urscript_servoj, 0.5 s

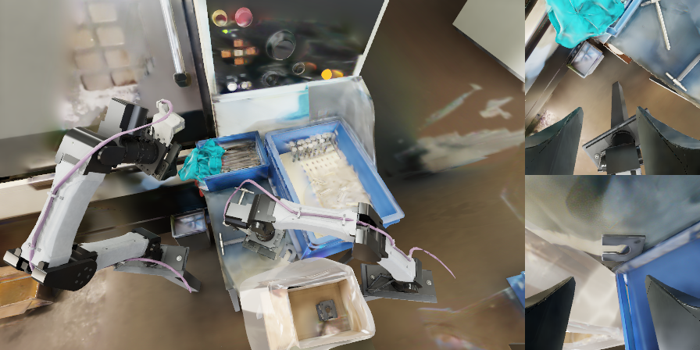R joints 81 134 122 -81 0 10, 58 1 181, -2 -7 -100, 95 -32 0, 67. L joints -20 62 88 -81 7 10, 185 317 405, 49 -31 -82, -53 -85 0, 50. Camera -164 41 1043, 48 3 -88, 9 -100 2
servoj([1.4115, 2.3448, 2.1210, -1.4144, -0.0065, 0.1688]) # right
rq_move(57) # right
servoj([-0.3426, 1.0860, 1.5374, -1.4163, 0.1264, 0.1797]) # left
rq_move(107) # left

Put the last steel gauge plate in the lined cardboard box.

servoj([1.4005, 2.3819, 2.1291, -1.4102, -0.0181, 0.1796]) # right
rq_move(56) # right
